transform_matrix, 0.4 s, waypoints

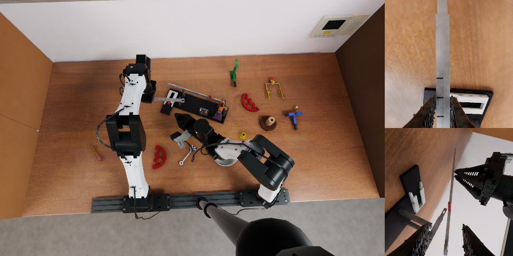R 355 99 127, 69 65 -31, 6 38 92, 31. L 471 232 94, 12 2 -99, 97 -23 11, 13. Camera 29 56 949, 31 -2 -95, -5 -100 0
right matrix: -0.719 0.057 0.692 0.355 0.657 0.381 0.651 0.099 -0.226 0.923 -0.311 0.127; gripper: 0.031
left matrix: 0.226 0.967 0.116 0.471 0.973 -0.230 0.023 0.232 0.049 0.108 -0.993 0.094; gripper: 0.013

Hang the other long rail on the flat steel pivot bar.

right matrix: -0.706 0.031 0.708 0.375 0.664 0.376 0.646 0.116 -0.246 0.926 -0.287 0.127; gripper: 0.032
left matrix: 0.047 0.999 0.011 0.423 0.999 -0.046 -0.026 0.196 -0.026 0.012 -1.000 0.113; gripper: 0.000
